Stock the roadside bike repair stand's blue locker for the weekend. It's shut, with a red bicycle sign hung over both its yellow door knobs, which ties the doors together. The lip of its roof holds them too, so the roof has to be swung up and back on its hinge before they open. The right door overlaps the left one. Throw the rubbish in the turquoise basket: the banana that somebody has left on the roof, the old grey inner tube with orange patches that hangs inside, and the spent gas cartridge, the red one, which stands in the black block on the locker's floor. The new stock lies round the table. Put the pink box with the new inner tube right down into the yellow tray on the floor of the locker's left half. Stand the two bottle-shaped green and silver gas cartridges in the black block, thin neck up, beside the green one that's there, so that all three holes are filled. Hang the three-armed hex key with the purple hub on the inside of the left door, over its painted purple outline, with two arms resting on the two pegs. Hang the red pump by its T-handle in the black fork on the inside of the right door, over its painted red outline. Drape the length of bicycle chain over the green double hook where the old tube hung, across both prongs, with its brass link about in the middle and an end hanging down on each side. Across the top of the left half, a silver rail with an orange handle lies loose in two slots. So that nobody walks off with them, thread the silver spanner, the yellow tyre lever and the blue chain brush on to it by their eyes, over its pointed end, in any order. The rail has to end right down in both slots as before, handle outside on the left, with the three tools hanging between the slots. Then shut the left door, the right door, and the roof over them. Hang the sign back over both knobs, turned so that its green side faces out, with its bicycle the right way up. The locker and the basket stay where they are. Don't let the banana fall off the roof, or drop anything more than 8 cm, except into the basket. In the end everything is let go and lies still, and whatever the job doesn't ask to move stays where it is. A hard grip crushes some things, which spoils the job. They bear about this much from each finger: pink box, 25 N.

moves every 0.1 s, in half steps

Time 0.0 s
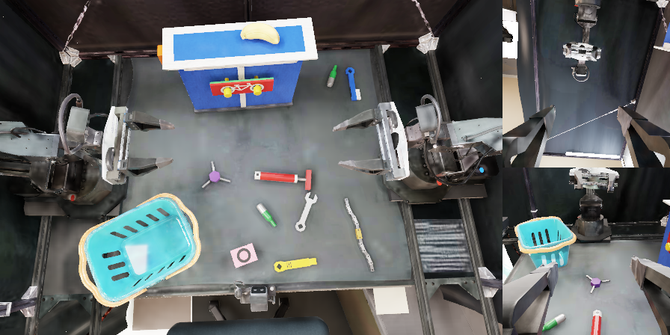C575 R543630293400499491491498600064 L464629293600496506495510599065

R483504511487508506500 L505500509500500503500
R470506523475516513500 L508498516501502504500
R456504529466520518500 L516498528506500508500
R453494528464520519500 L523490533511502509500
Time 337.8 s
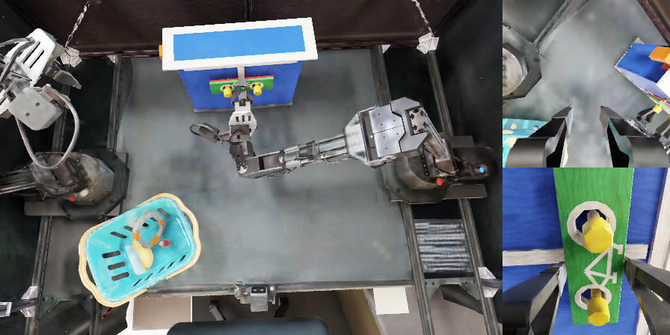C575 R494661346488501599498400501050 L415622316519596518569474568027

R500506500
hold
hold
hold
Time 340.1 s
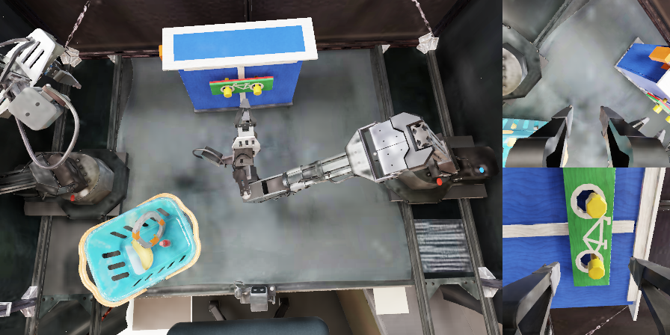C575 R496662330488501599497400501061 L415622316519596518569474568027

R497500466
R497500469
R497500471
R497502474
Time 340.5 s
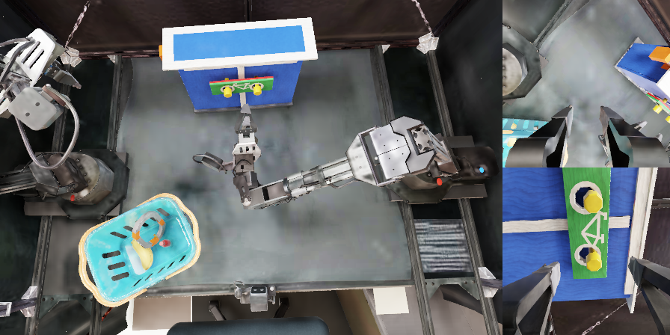C575 R496662327488501599497400501061 L415622316519596518569474568027

R497502474
R497500471
R496502477
R496502483
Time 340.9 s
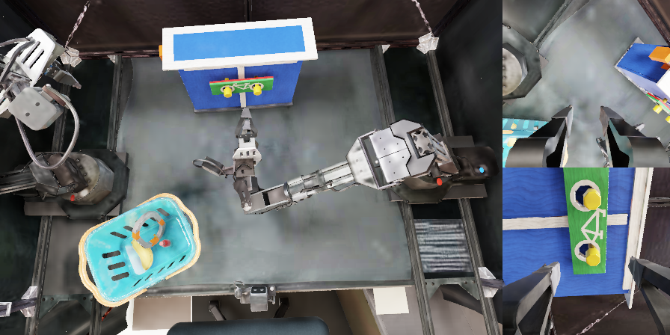C575 R497662324488501599497400501061 L415622316519596518569474568027

R497502490
R497500490
R494504490
R495502491
R498500494
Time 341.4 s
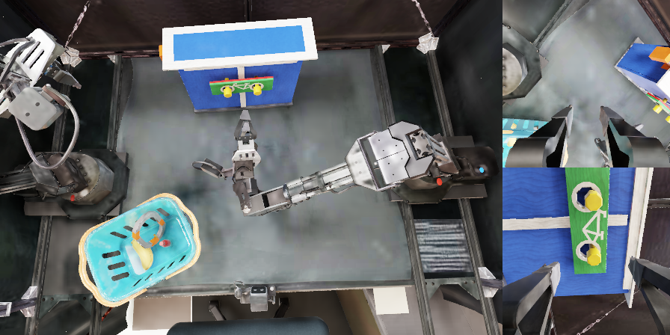C575 R496662323488501599497400501061 L415622316519596518569474568027

hold
hold
hold
hold
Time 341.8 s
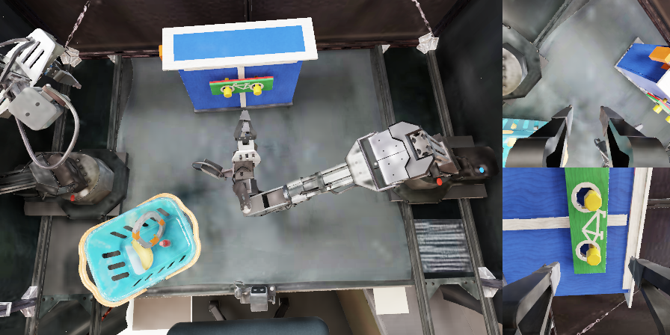C575 R496662323488501599497400501061 L415622316519596518569474568027

hold
hold
hold
hold
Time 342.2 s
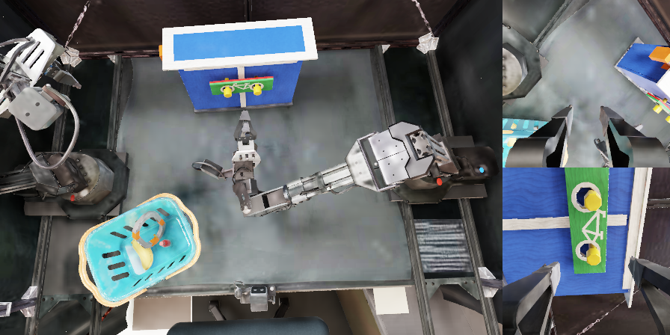C575 R496662323488501599497400501061 L415622316519596518569474568027

hold
hold
hold
hold
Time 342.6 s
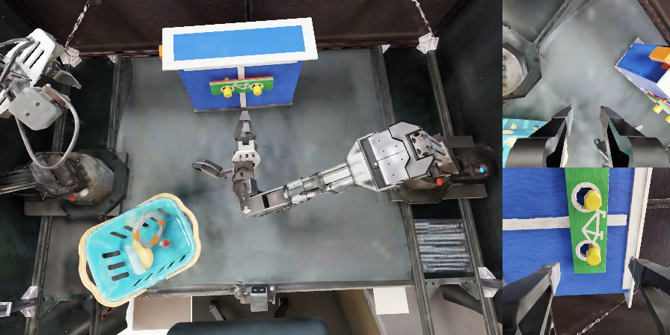C575 R496662323488501599497400501061 L415622316519596518569474568027

done
